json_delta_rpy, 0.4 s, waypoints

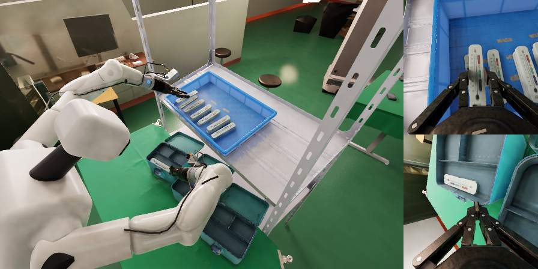R 424 39 142, -9 70 -71, 37 -63 -68, 0. L 739 310 353, 80 -9 -60, -12 -99 -1, 30. Camera 178 -517 1047, 44 54 -72, 77 -64 0

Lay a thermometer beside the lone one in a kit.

{"right": {"position": {"x": 0.0, "y": -0.1, "z": 0.0}, "rotation": {"roll": 0.1, "pitch": 0.0, "yaw": 0.0}}, "left": {"position": {"x": -92.9, "y": -27.8, "z": 39.0}, "rotation": {"roll": 1.1, "pitch": 3.2, "yaw": -15.1}, "grip": 0.19}}
